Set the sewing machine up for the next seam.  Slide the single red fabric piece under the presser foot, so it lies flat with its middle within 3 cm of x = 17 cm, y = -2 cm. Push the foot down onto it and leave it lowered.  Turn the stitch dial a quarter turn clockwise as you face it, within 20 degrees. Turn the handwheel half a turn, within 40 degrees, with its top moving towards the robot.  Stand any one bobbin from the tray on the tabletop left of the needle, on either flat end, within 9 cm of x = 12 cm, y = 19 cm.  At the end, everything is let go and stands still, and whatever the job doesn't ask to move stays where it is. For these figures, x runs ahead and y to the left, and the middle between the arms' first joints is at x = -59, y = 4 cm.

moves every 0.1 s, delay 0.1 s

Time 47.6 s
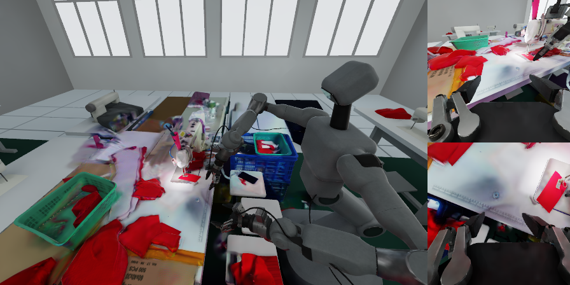C531 R489682434460591488472500596083e568594519 L499674384419531549552500586100e634626300

R502499499
hold
hold
hold
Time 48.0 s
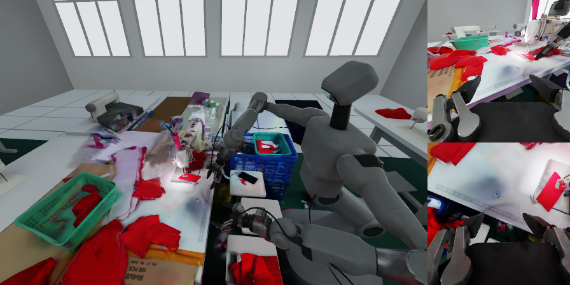C531 R490681433459591488471500596084e568594520 L499674384419531549552500586100e634626300

hold
hold
hold
hold
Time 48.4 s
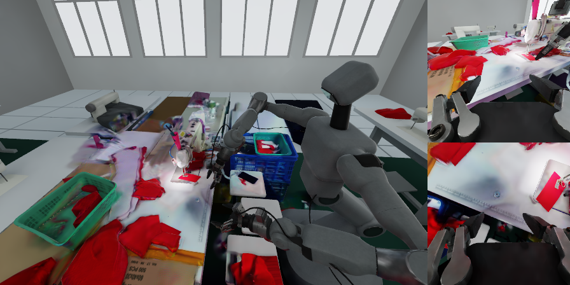C531 R490681433459590488471500596084e568594520 L499674384419531549552500586100e634626300

hold
hold
hold
hold
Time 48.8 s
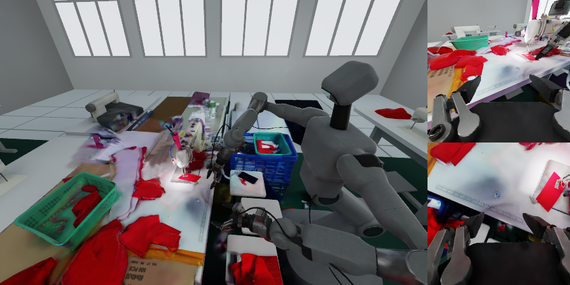C531 R490681433459590488471500596084e568593520 L499674384419531549552500586100e634626300

hold
hold
hold
hold
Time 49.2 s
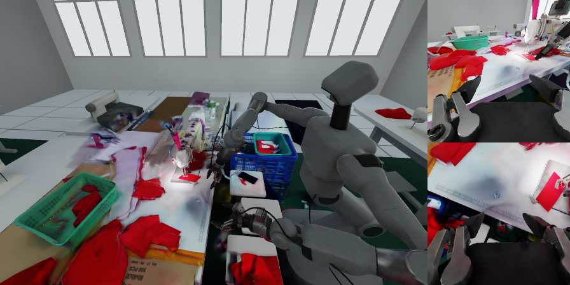C531 R490681433459590488471500596084e568593520 L499674384419531549552500586100e634626300

done
